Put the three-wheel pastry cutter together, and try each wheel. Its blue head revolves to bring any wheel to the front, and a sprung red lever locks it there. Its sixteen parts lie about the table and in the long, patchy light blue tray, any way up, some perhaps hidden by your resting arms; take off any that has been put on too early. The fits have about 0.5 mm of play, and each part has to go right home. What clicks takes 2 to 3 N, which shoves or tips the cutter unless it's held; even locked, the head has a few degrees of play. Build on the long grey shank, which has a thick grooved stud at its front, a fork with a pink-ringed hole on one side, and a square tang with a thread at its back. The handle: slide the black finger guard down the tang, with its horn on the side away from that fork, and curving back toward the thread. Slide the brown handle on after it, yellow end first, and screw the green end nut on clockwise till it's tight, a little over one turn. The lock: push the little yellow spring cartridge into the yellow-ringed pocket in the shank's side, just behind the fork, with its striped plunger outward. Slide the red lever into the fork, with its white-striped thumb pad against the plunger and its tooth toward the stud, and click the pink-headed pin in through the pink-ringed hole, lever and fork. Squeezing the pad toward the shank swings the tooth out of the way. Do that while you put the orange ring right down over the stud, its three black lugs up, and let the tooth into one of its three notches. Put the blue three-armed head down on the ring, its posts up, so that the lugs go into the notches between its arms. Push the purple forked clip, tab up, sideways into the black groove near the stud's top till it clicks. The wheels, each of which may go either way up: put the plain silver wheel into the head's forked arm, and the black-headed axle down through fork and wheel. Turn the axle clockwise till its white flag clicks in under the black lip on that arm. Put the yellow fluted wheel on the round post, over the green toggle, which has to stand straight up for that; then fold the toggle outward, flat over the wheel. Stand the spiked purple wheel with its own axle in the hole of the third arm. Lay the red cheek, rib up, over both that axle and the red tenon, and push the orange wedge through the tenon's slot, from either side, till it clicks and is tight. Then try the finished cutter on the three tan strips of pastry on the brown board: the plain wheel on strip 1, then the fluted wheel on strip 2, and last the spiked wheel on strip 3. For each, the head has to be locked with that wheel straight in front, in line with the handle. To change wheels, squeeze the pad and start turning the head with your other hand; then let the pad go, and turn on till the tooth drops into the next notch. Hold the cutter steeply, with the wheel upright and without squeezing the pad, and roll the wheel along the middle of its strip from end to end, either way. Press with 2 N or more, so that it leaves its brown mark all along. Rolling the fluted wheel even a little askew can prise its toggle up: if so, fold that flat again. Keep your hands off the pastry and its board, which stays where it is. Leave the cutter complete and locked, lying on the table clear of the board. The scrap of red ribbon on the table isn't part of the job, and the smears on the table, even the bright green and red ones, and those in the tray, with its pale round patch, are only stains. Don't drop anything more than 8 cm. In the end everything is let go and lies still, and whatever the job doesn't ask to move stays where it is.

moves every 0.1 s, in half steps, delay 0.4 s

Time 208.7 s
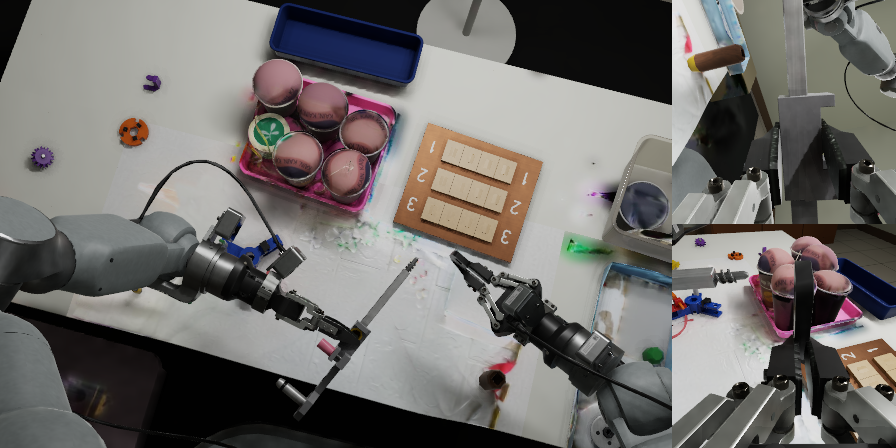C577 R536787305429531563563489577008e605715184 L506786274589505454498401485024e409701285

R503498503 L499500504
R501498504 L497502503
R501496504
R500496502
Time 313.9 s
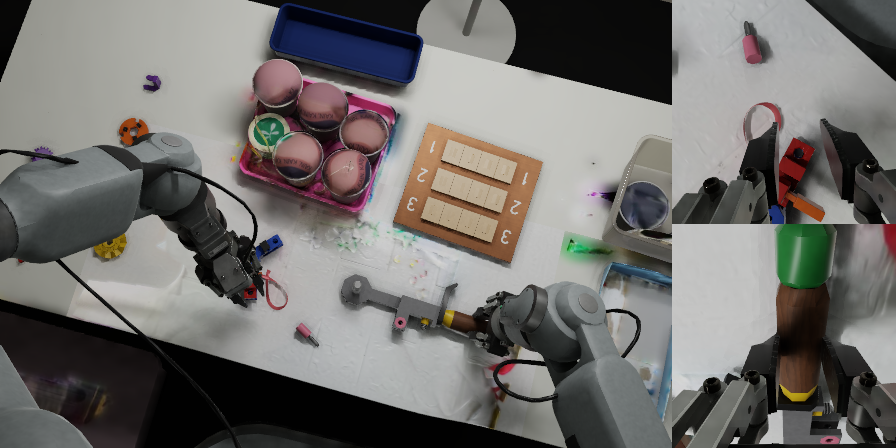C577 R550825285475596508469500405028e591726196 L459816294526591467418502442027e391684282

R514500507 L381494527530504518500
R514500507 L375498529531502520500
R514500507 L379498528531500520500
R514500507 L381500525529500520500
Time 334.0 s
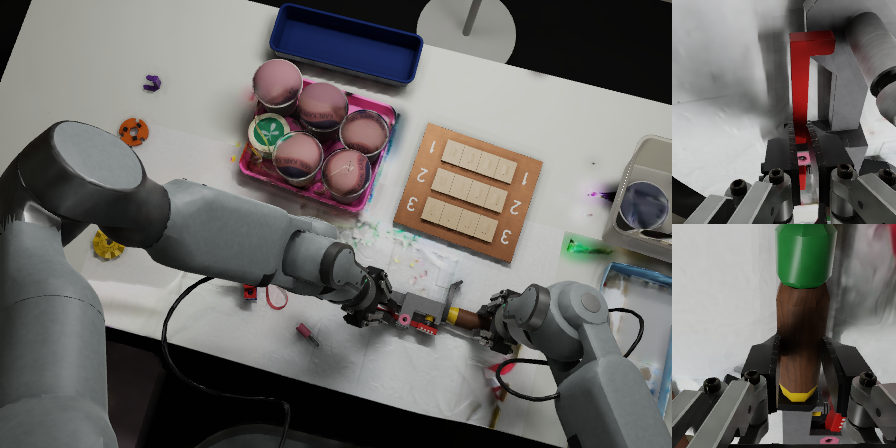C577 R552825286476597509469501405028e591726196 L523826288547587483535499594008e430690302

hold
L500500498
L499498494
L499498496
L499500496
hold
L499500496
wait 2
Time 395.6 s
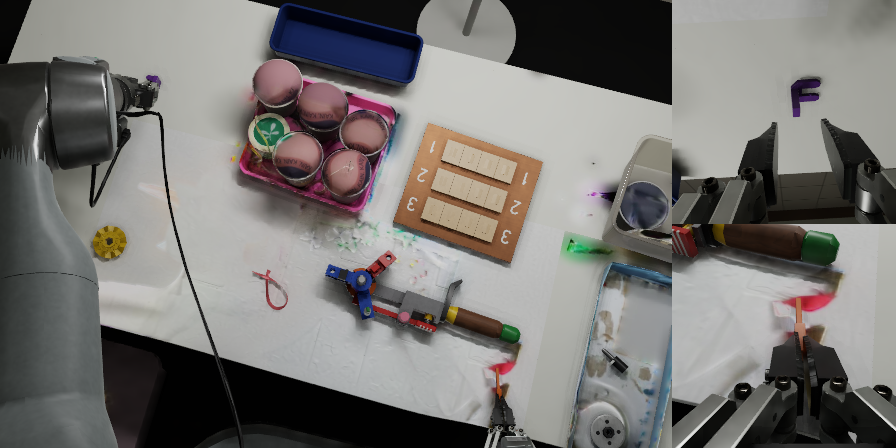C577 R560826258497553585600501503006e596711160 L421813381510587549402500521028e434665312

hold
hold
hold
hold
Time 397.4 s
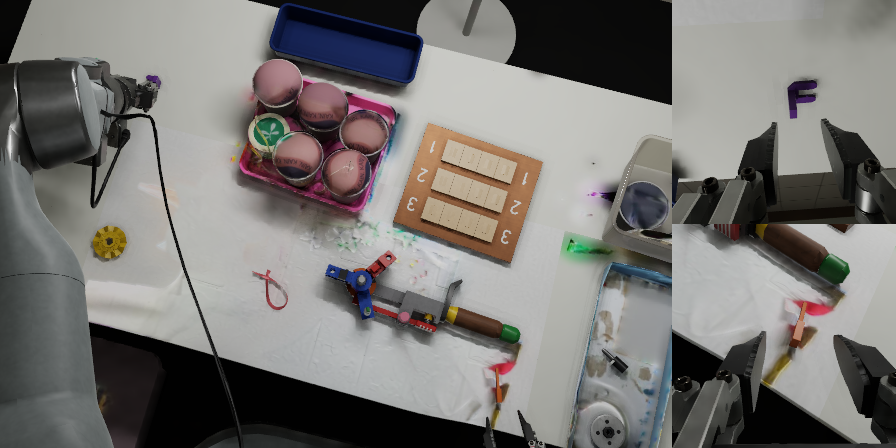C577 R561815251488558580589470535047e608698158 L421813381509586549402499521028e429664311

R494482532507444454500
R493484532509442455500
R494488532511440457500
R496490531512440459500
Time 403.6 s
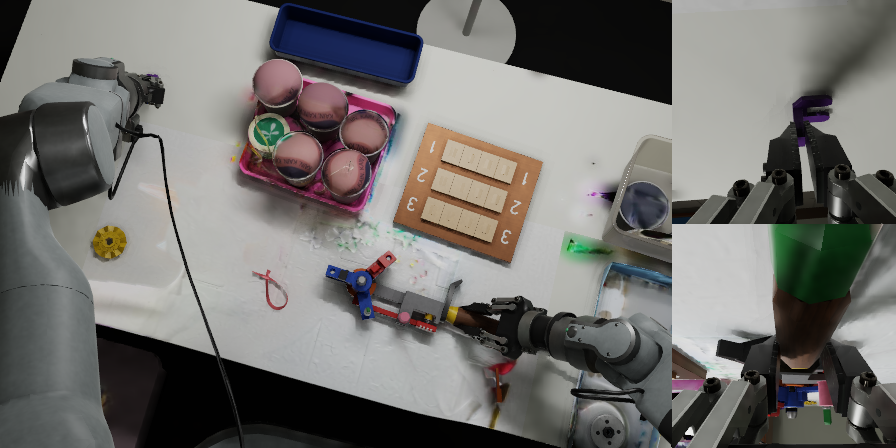C577 R545825288433571522469500405028e619699221 L422822387508585551402497521006e428675307

R500500498 L533432376493500497495
R500500498 L548450379
R502500500 L559464381e482444492
R502500498 L573482380495502497495e486470493
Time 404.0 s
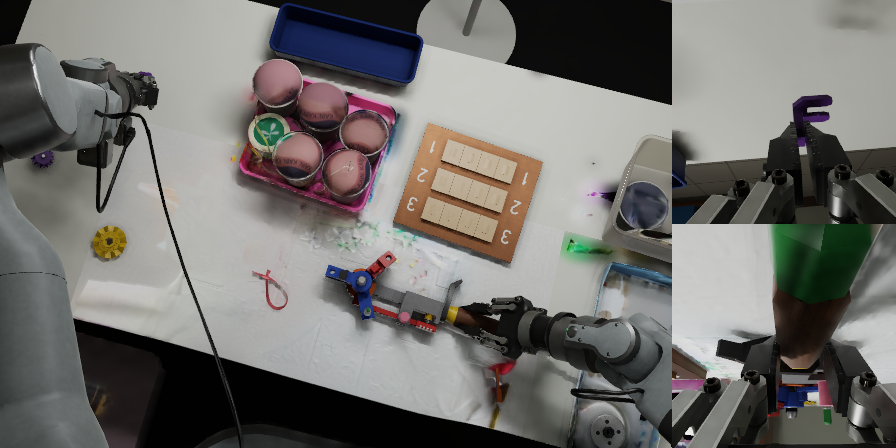C577 R545825288433571522469500405028e619699221 L425802373508585552402497520006e424652311

R500500498 L584490384497502495495
R502502498 L590498385495504497495
R502500498 L592502384495504497495
R502500500 L595510388495504497495e513530505
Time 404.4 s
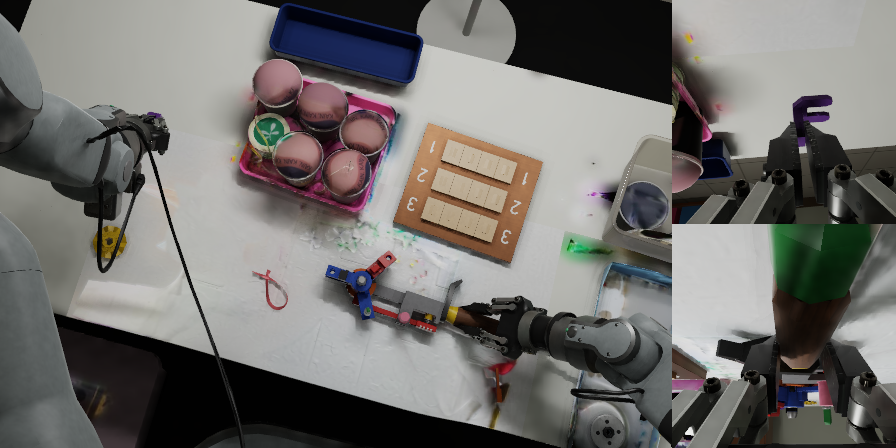C577 R545825288433571522469500405028e619699221 L433796355508585552402497520006e423641311

L594518386495502497495e511546506
R500500498 L595536410495500497495
R500500498 L593552429495504497495
R502500498 L584580472e524596499
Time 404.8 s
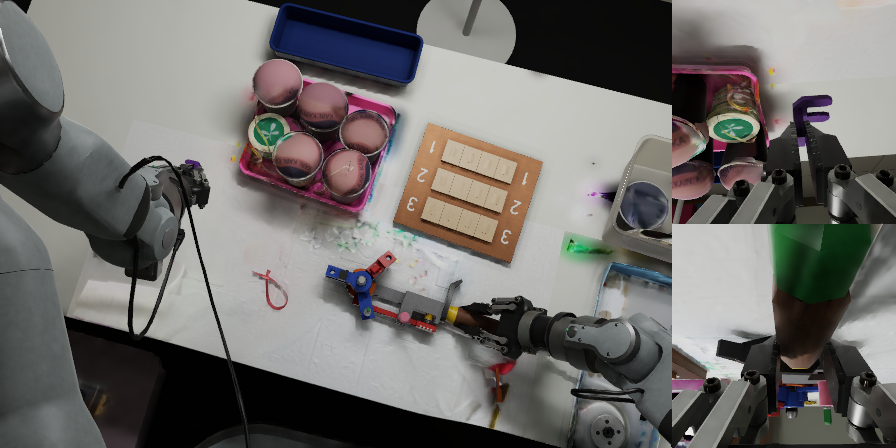C577 R545825288433571522469500405028e619699221 L450795335510585551403497523006e428643312

R502500498 L572602503e512610489
R500500498 L546598517
R500502498 L529586510
R502500498 L509550502
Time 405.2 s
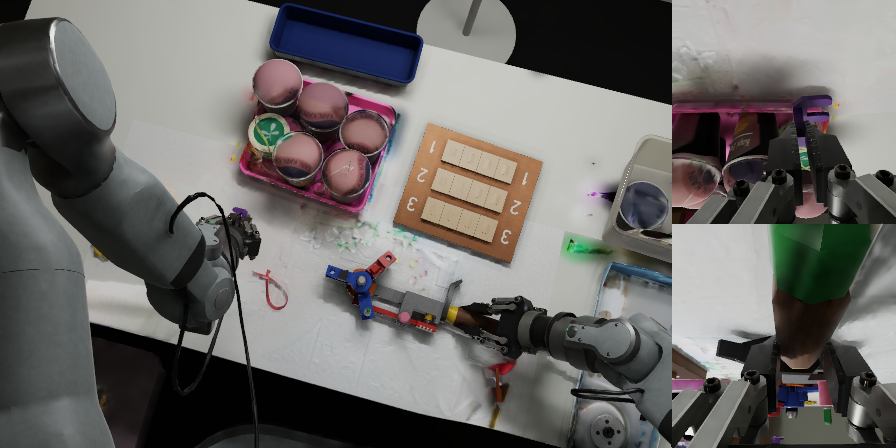C577 R546825288433571522469500405028e619699221 L467805322512586549403499524006e434656313

R502500500 L502520500e488520492
Le483504495
hold
hold
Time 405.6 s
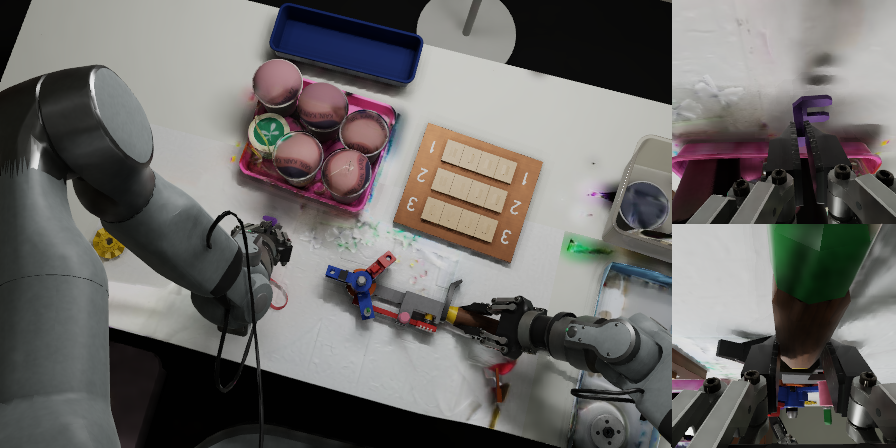C577 R546825288433571522469500405028e619699221 L474821324512586550403499524006e436671311

L500504498
L500508498
L500510498e476514491
L502512498e469518488
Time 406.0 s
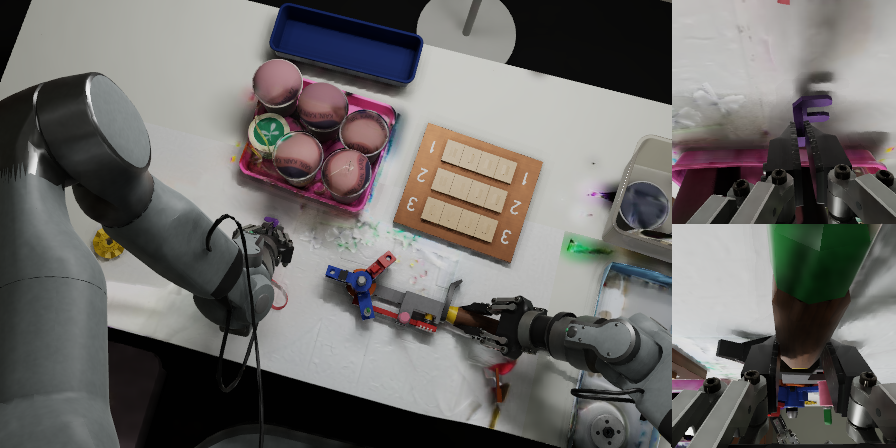C577 R546825288433571522469500405028e619699221 L474821325512586550403500524006e434673310

L497512497
L500510498498500498495
L500510498
L500510500e475516489
L500500500
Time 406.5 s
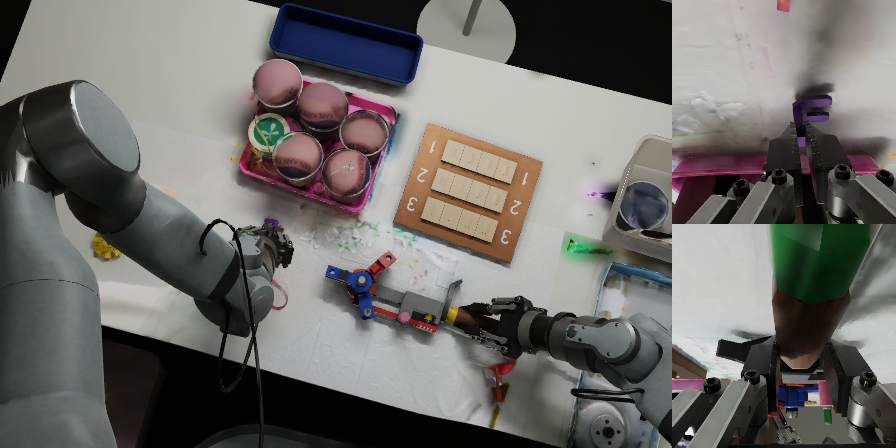C577 R546825288433571522469500405028e619699221 L474823324512586550403500524006e431676309

L500500500500500500495
hold
hold
L502500498500500500514
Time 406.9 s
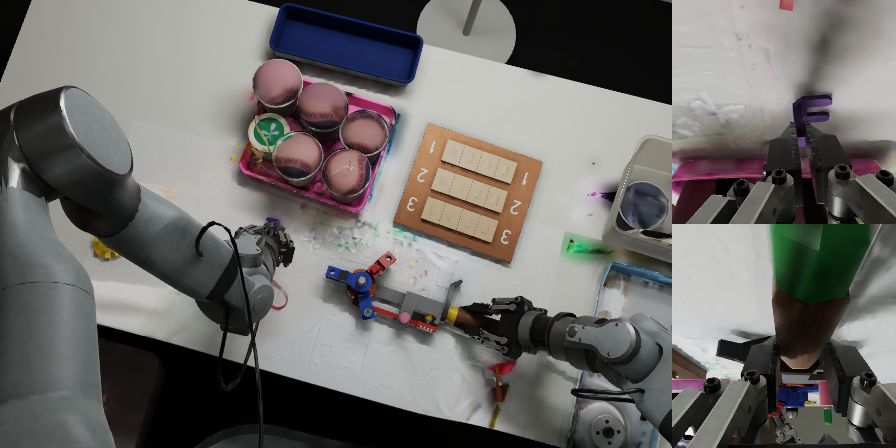C577 R546825288433571522469500405028e619699221 L474824325513586549403500524006e429677308

L502500498500500500511
L502500498500500500509
hold
hold
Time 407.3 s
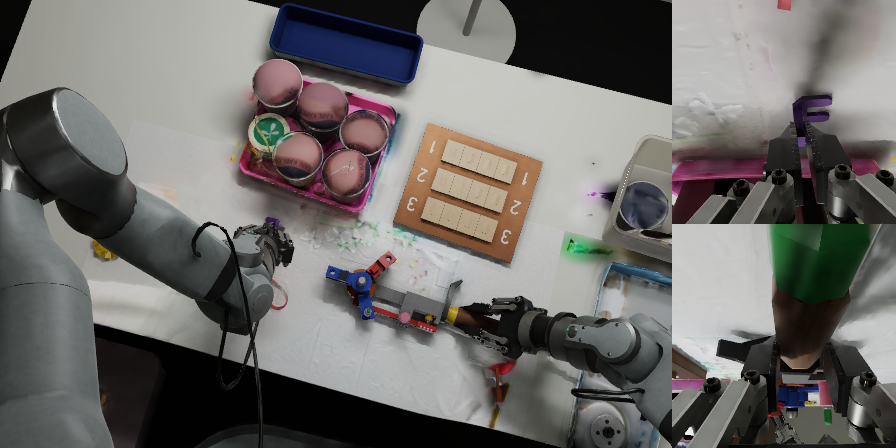C577 R546825288433571522469500405028e619699221 L474824325512586550403500524007e428678307

hold
hold
hold
hold
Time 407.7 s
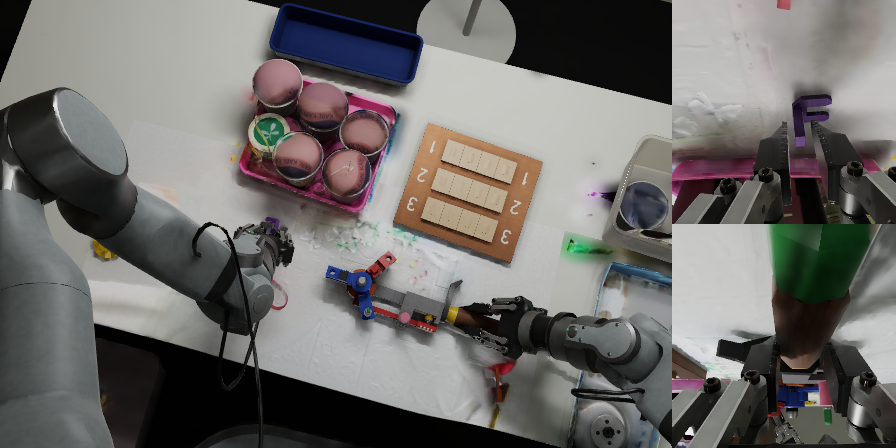C577 R546825288433571522469500405028e619699221 L474824325512586550403500524015e428676308

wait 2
L494470483
L491438465500502500500
L490444471502528498516
L493466487503552497516e453458498
L477488505507564503512e454464495
L478494513507566503500
L480498521507570505500
L477498525509572506500
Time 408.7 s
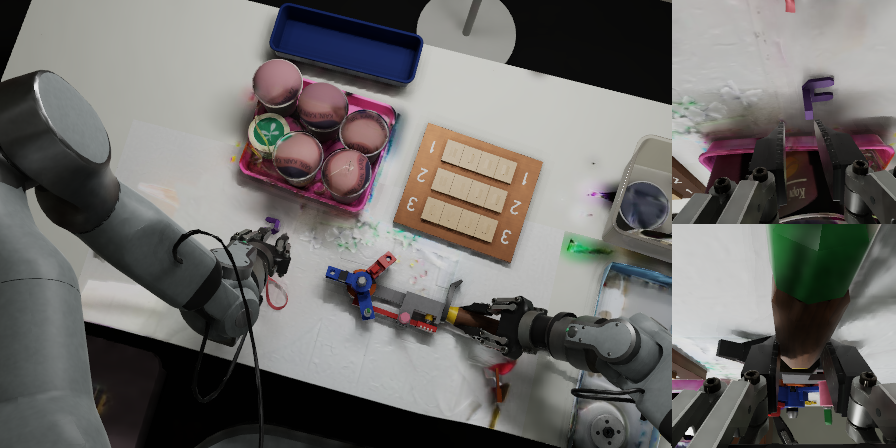C577 R546825288433571522469500405028e619699221 L475814320524585548410501543028e425669309

L479498525508572509500e508468509
L479498527504572509500e509472506
L482496530502570508500
L482498530500572508500
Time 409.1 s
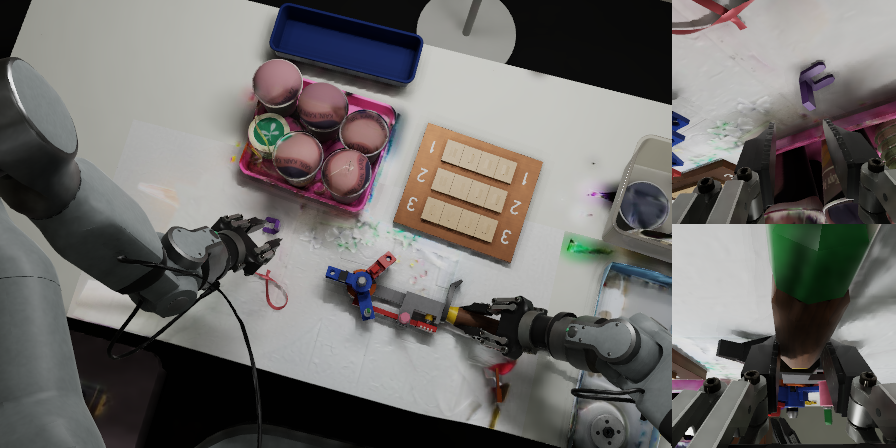C577 R546825288433571522469500405028e619699221 L473814321544583534443497582031e422662309

L484498530497572507500
L484498532495574505500e528508506
L488498529498542502500e508510500
L496498528502510502500
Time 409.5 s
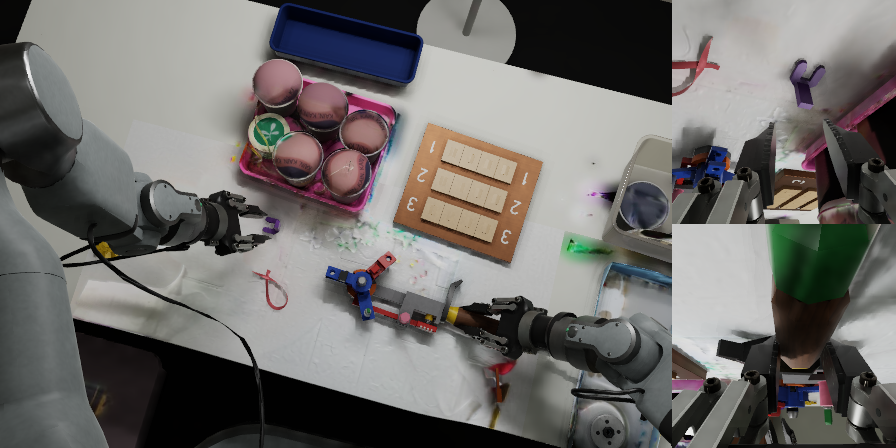C577 R546825288433571522469500405028e619699221 L472813321552585507493497600031e426658311

hold
hold
hold
hold
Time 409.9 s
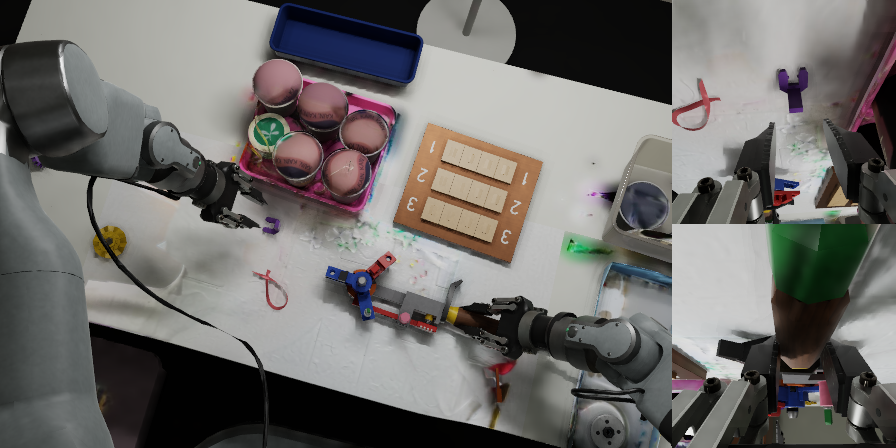C577 R546825288433571522469500405028e619699221 L470813325550586488525499597031e431659312

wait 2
L510518500500498500500
L518532498
L523534493
L516522497500498498500e482528492
L512518499e476524491
L510516500
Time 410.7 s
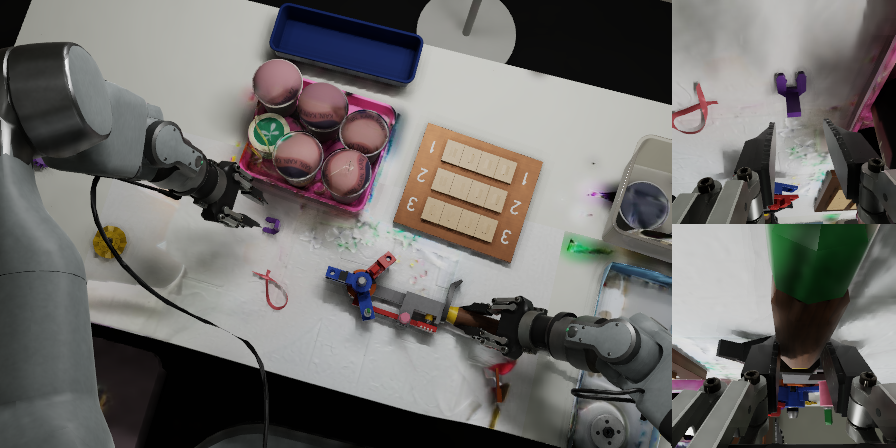C577 R546825288433571522469500405028e619699221 L471816325549586488524499597031e431661312

L512516498
L508514498
L508514498e488518492
L508512498e484518493
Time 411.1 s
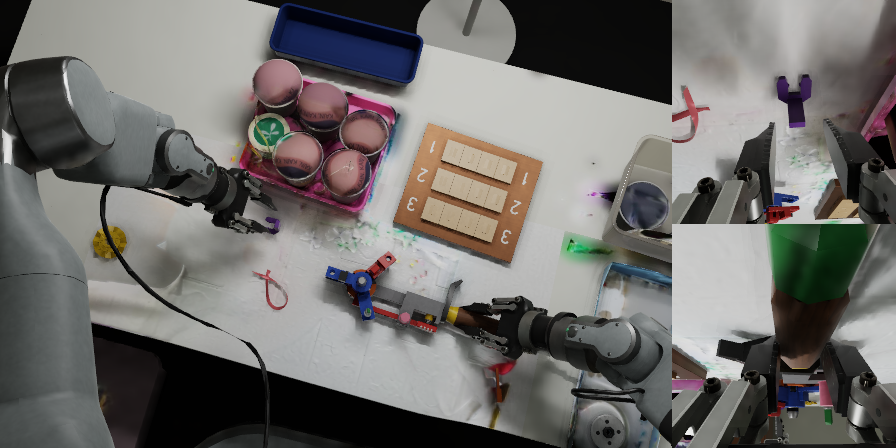C577 R546825288433571522469500405028e619699221 L474820325550586489523499597031e430666311

L508510498
L506510499
L502506500500500500469
L502502500500500500469
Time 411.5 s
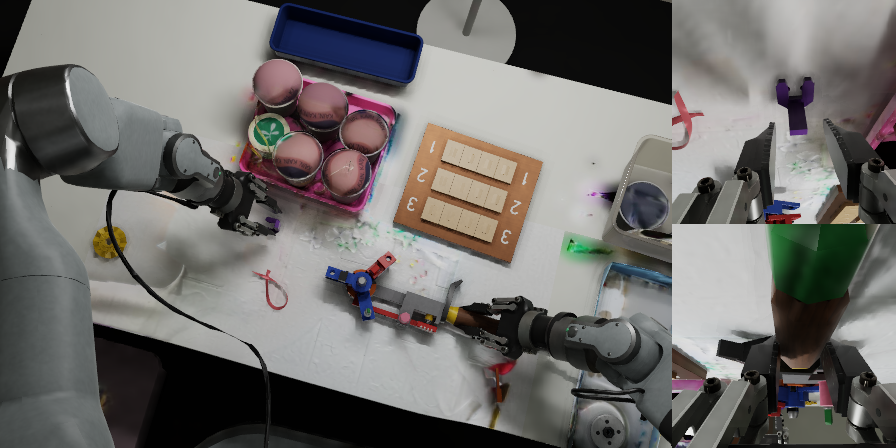C577 R546825288433571522469500405028e619699221 L476822324550586489523499597031e430669310

L502500500500500500478
L502500500500500500490
L502500500500500500490
L502500500500500500490
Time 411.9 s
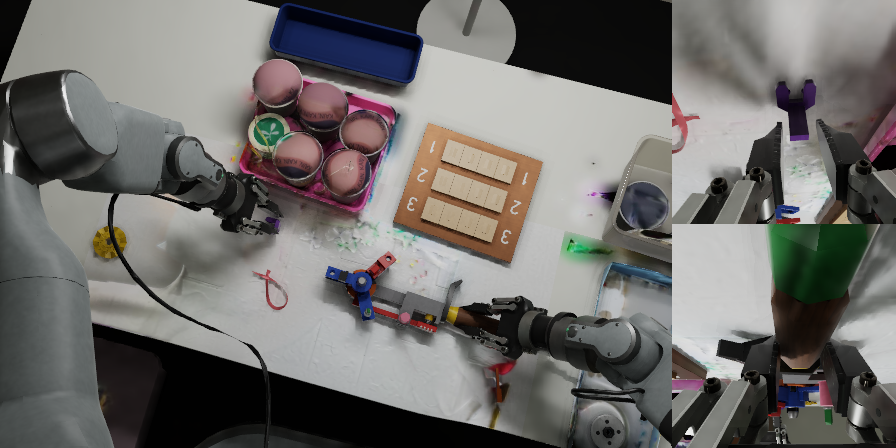C577 R546825288433571522469500405028e619699221 L476824324550586489523499597011e429670310

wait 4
L503464497
L505428497
L528406486
L549406469502502500490
L580428444
L593452437500506500490
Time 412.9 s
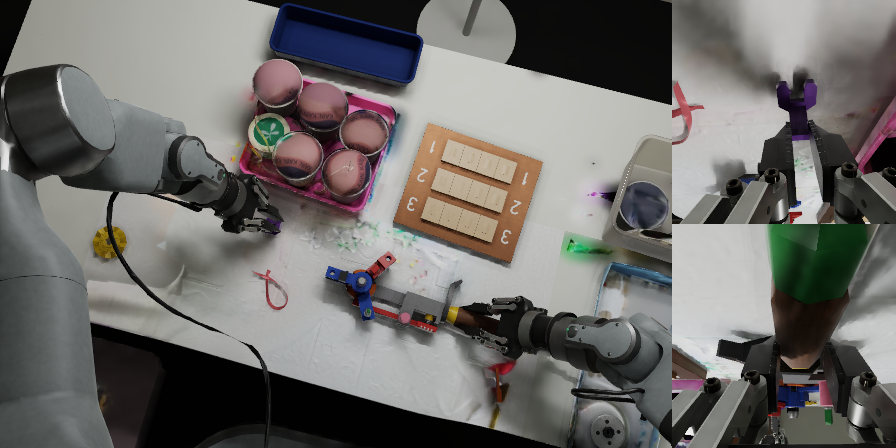C577 R546825288433571522469500405028e619699221 L478815324549586489523499597011e429662311

L605476429498506498490
L608488432498506498490
L607500428
L611502427498506498490
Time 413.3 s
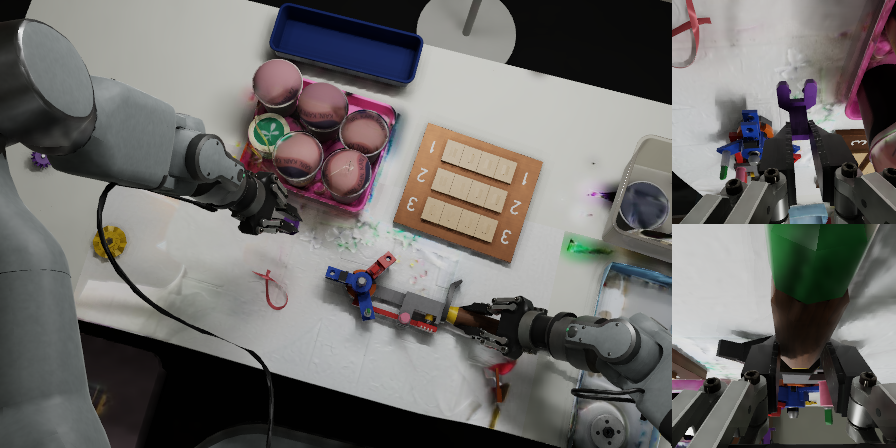C577 R546825288433571522469500405028e619699221 L490804316548587489525498597011e431652313

L595514435498506498490
L577524449
L533546475
L505558493e494562491
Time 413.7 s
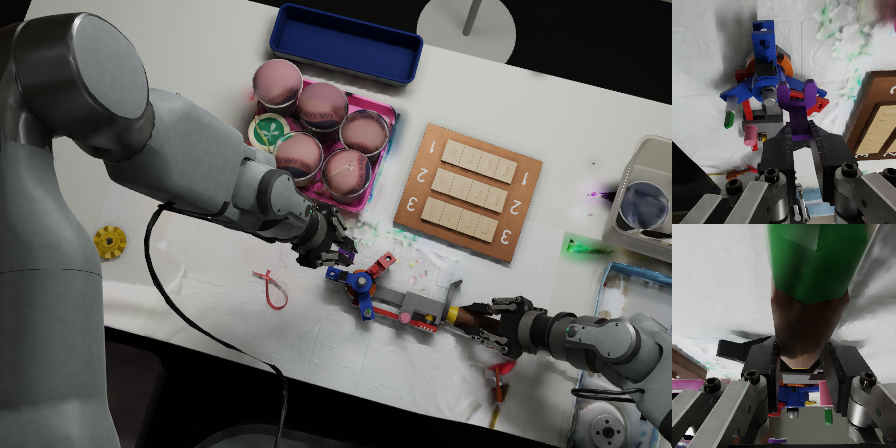C577 R546825288433571522469500405028e619699221 L511803303548587487528499596011e441653314

L490542508e482544494
L495516505
L501500506
L499500504
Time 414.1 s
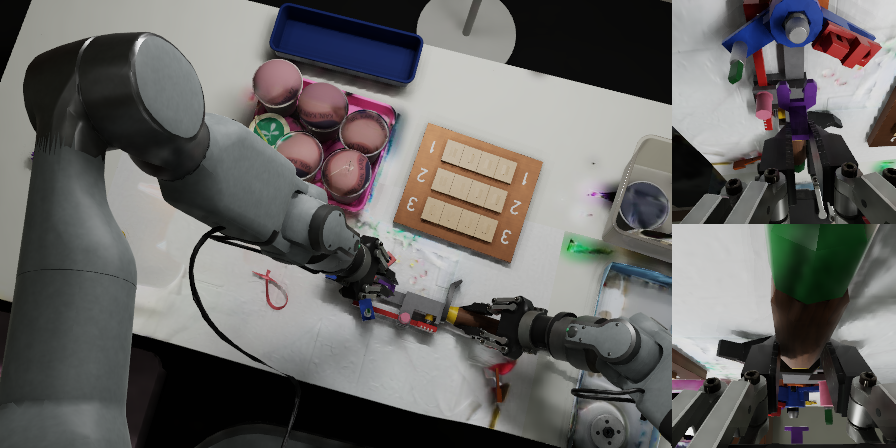C577 R546825288433571522469500405028e619699221 L520810296548586485530499595011e449660314

L497500503
L498500502
hold
hold
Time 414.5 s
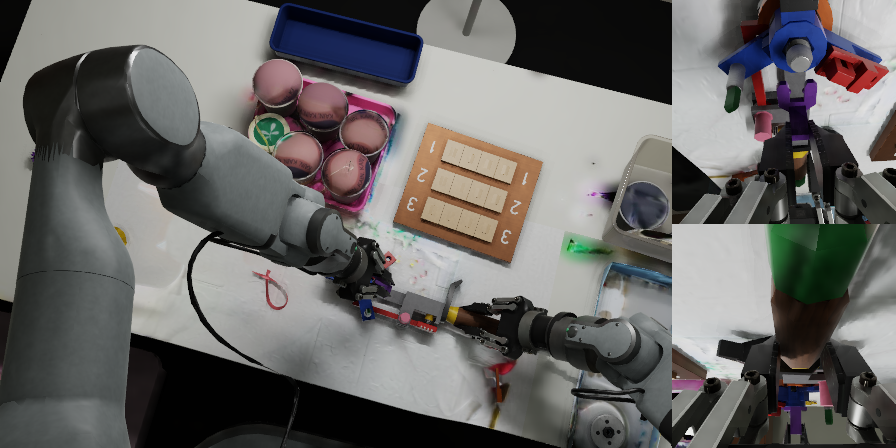C577 R546825288433571522469500405028e619699221 L520812297548586486529499596011e446664313

hold
L495498503
L489496504498502498490
L489496504
L487500507e473506498
L491502504e471510496
L494504501
hold
L500504500
L500504500
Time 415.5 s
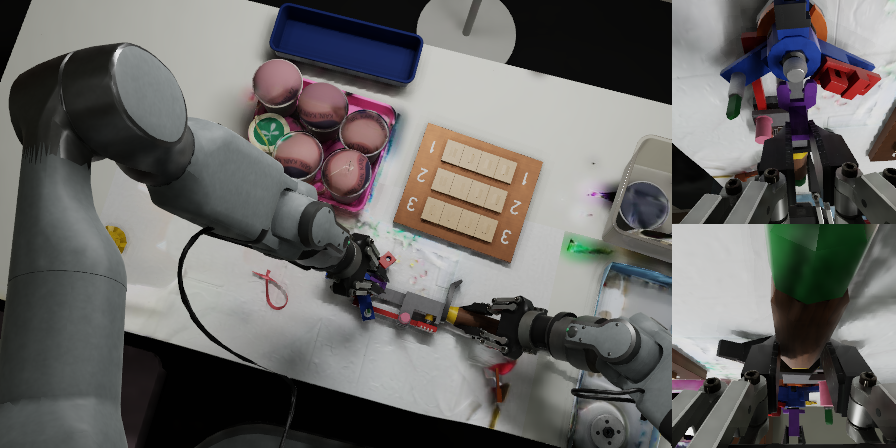C577 R546825288433571522469500405028e619699221 L517812298549586485530500595011e444664313

L500504500
L500504500e487510497
L502504498e485512497
L500506498
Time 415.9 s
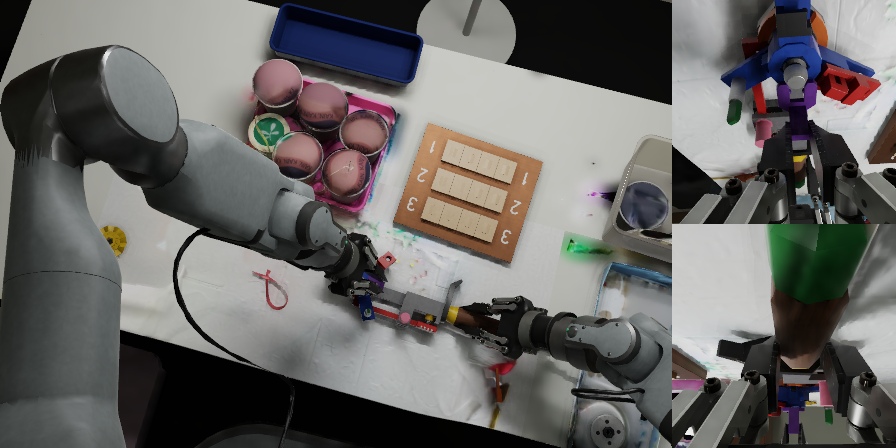C577 R546825288433571522469500405028e619699221 L517812298549586485530500595011e442665313

L500500500
L500500500
L500498500
hold
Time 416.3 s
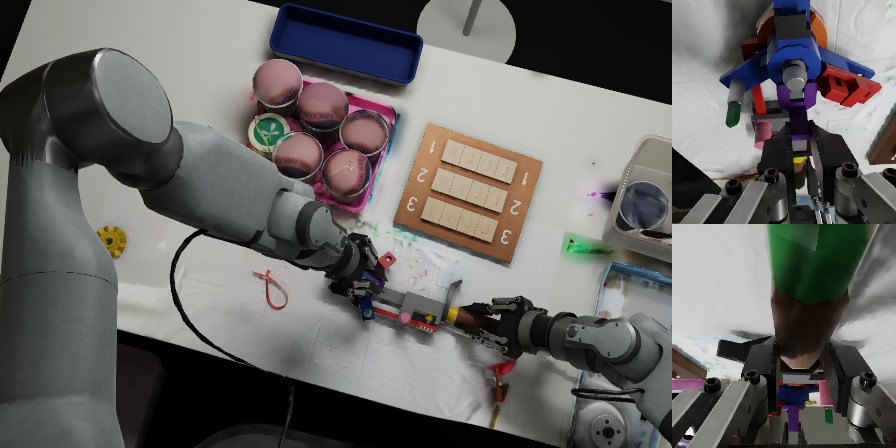C577 R546825288433571522469500405028e619699221 L518813298549586484530500595011e441666313

L498498498
L493498495
L487498499
L486500501
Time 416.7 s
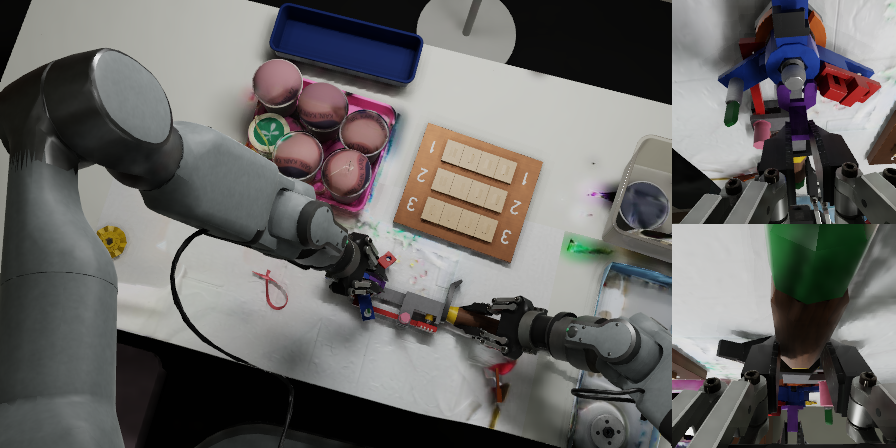C577 R546825288433571522469500405028e619699221 L518812298549586485530500595011e440666313

L486500503
L486500503
L486502503
L486504503
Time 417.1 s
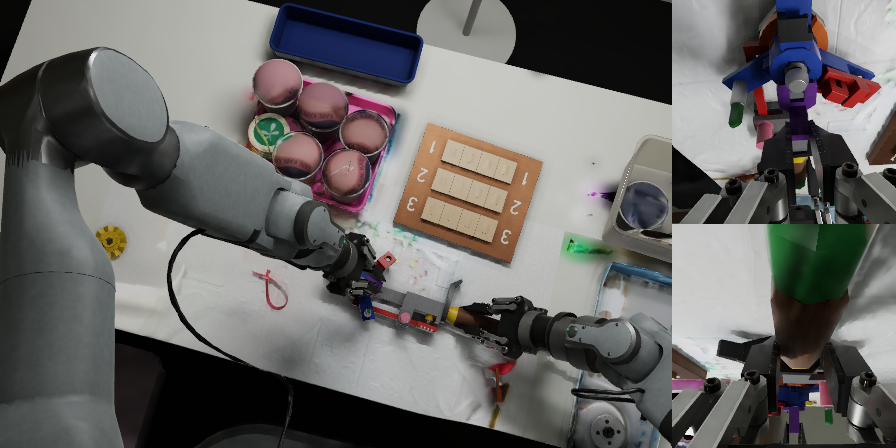C577 R546825288433571522469500405028e619699221 L516812298549586485530500595011e439666313

L486504503
L485504505
L485504505
L485504505
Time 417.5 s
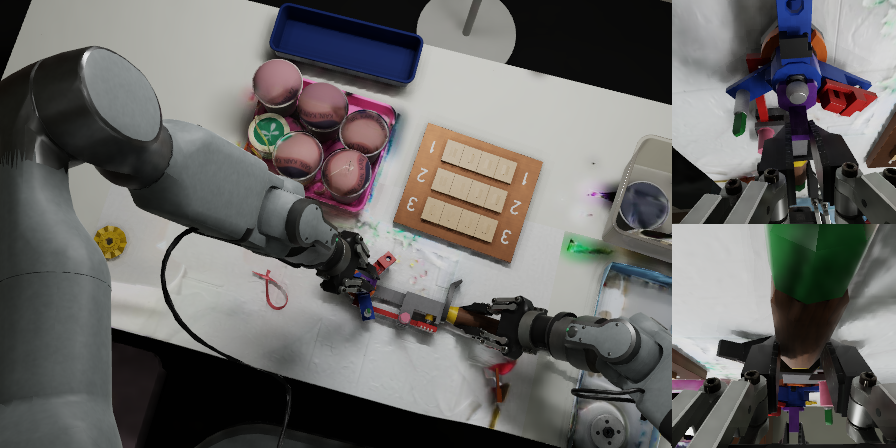C577 R546825288433571522469500405028e619699221 L514812299549586484530500595011e438665312

L484504503
L484504503
L483506506
L479506507
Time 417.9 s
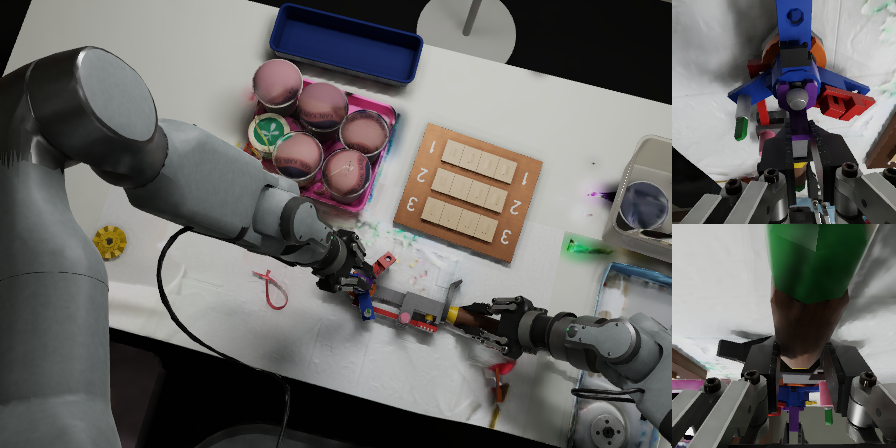C577 R546825288433571522469500405028e619699221 L513812299549585484530500595011e437665312

L481508506
L483508506
L483508506
L483506506
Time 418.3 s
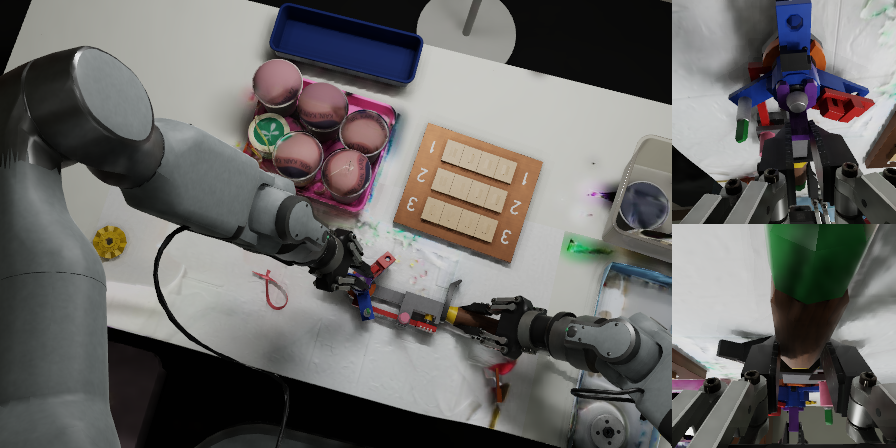C577 R545825288433571522469500405028e619699221 L512812299550585484530500595011e437665312

L485506505
L485508505
L485508505
L485506505
L485506507500500502514
L485508505500500502510
L485508505500498502508
L496502499
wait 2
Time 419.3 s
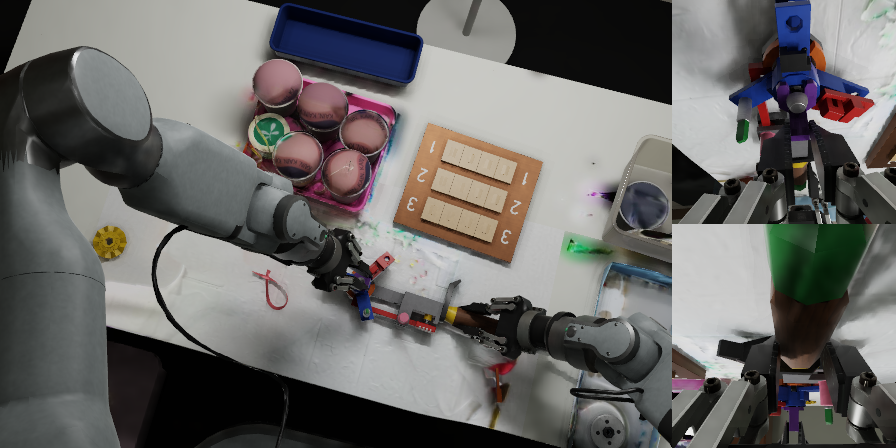C577 R546825288433571522469500405028e619699221 L510813300549585484530500595019e436665312

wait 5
R498500500500500500514
R498500500500500500511
R500500500500500500509
hold
R496498499
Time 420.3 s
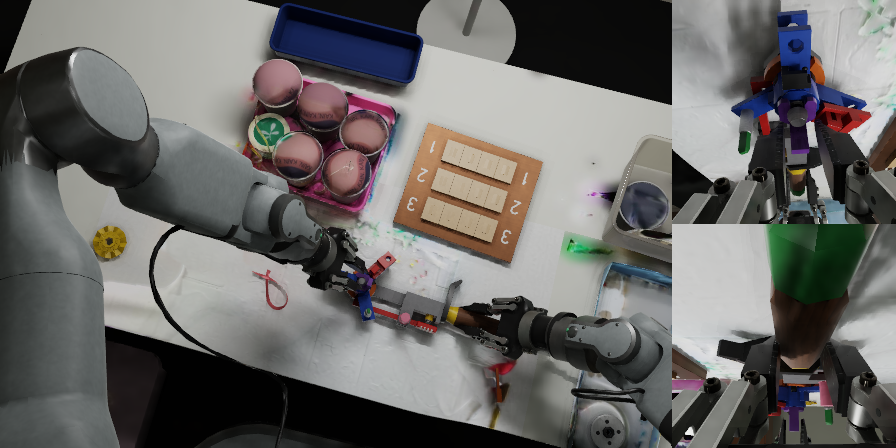C577 R546825288433571522469500405028e619699221 L510813300549585484530500595020e436665312

R496498499
R496498499
R494498499
R494498499
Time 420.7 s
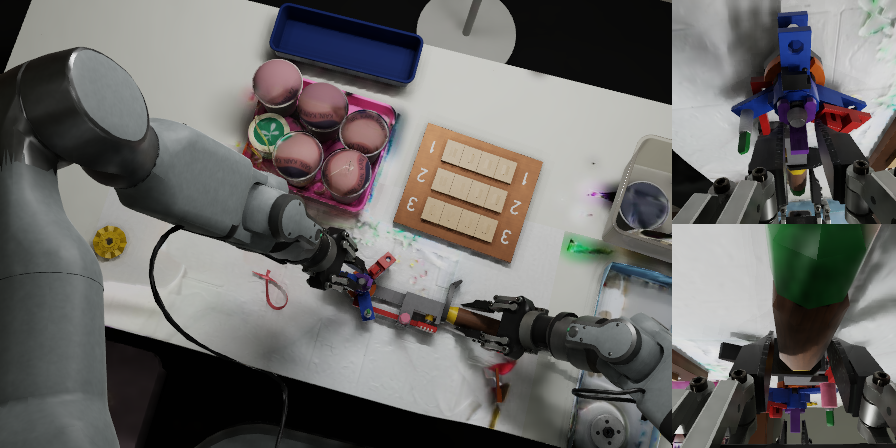C577 R546825288433571522468500405037e619699221 L510813300549585484530500595020e436665312

R494498499
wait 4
R527474490 L483470506
R552446483500502500500 L466440511
R571422471496526493537 L444456504505482497540
R561412460494548489537 L436490487507462492540
R549420430492558491527 L415526455501448487540
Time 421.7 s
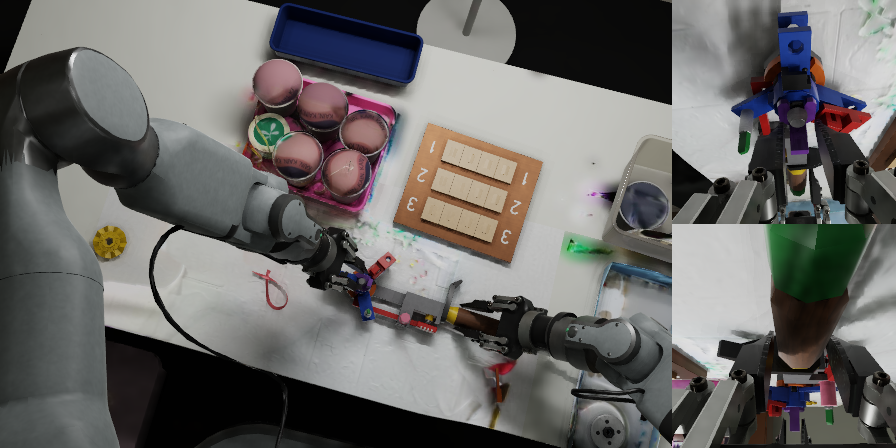C577 R546824287433571522469499405037e621696218 L509812300550585484530501596020e433664312

R550438418491564494509 L416538450502440481531
R563464409489568494500 L409548446501438477519
R568480408489568496500 L410548443499440474510
R573494403489570498500 L410550450500440469500
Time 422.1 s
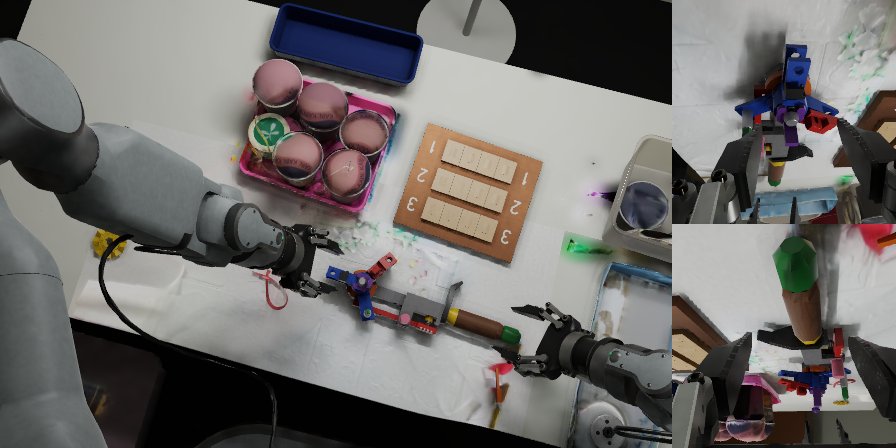C577 R563809280448577538442500419072e630682204 L497807301557582502506494600060e418663307

R579500401489570498500 L407550456501442465500
R578514398487570499500 L438538466498468482500
R582522403489570498500 L470524484498492498500e464522455
R577548410489570498500 L504500509e464504465
